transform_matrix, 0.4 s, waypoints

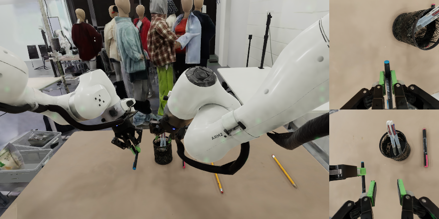R 441 -24 186, 49 33 -81, 4 -93 -36, 36. L 467 91 113, 1 -32 -95, 8 -94 32, 9. Camera -148 -82 579, 90 7 -43, 5 -100 -7
right matrix: 0.872 0.040 0.487 0.441 -0.142 -0.933 0.331 -0.024 0.468 -0.358 -0.808 0.186; gripper: 0.036
left matrix: 0.997 0.080 0.011 0.467 0.079 -0.943 -0.323 0.091 -0.015 0.323 -0.946 0.113; gripper: 0.009

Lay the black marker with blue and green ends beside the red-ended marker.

right matrix: 0.957 0.041 0.288 0.417 -0.102 -0.880 0.463 -0.029 0.273 -0.473 -0.838 0.188
left matrix: 1.000 0.028 0.005 0.442 0.026 -0.850 -0.527 0.057 -0.011 0.526 -0.850 0.142; gripper: 0.000
